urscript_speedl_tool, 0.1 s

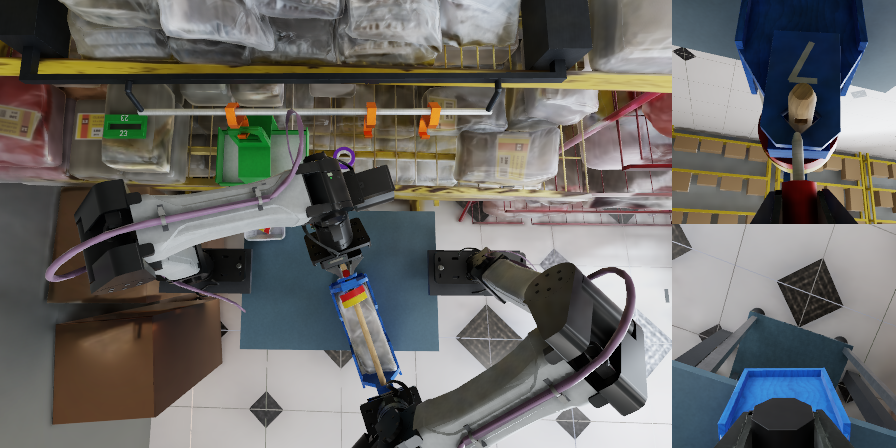R 95 673 -265, 8 97 -22, -95 1 -32, 22. L 6 625 -7, 17 77 -61, 94 5 33, 13. Camera 775, -2 99 13, 100 2 0

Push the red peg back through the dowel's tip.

speedl(in_tool([0.000, 0.000, 0.000, 0.00, 0.00, 0.00]), a=5) # right
rq_move(198) # right
speedl(in_tool([0.000, 0.000, 0.000, 0.00, 0.00, 0.00]), a=5) # left
rq_move(255) # left
